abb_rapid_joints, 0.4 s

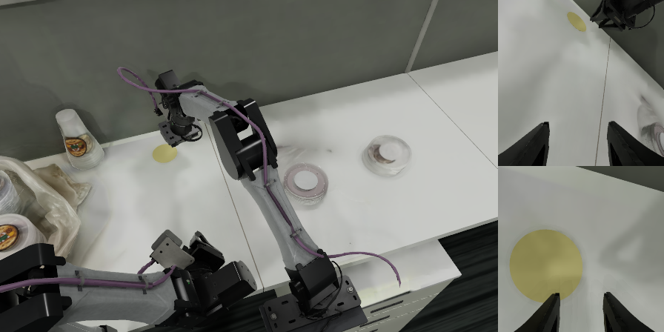R joints 17 145 123 -46 -4 0, 549 -34 50, 34 17 -92, 32 -95 -6, 30. L joints -84 79 28 -15 -65 -107, 174 -1 126, 92 -8 -39, 20 -75 63, 40. Camera -221 4 855, 60 -20 -78, -32 -95 0
T_ROB_R: MoveAbsJ [16.7,144.7,123.1,-46.4,-3.6,-0.4], vmax, fine, tool0;
T_ROB_R: g_MoveTo 30.1;
T_ROB_L: MoveAbsJ [-84.0,78.6,27.7,-15.1,-64.7,-106.9], vmax, fine, tool0;
T_ROB_L: g_MoveTo 39.9;

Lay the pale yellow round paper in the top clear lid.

T_ROB_R: MoveAbsJ [16.9,144.9,123.2,-44.6,-4.2,0.2], vmax, fine, tool0;
T_ROB_R: g_MoveTo 30.4;
T_ROB_L: g_MoveTo 40.4;
